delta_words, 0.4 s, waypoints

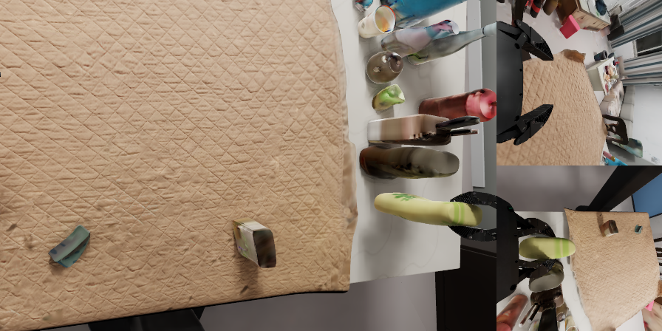R 720 575 -125, -39 92 3, 14 2 99, 46. L -199 693 176, 27 59 76, 92 8 -39, 105. Camera 851, 38 93 -3, 93 -38 0

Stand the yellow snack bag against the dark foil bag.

R right 29 down 43 tipaway 0 close 45 L up 1 away 1 tipaway 0
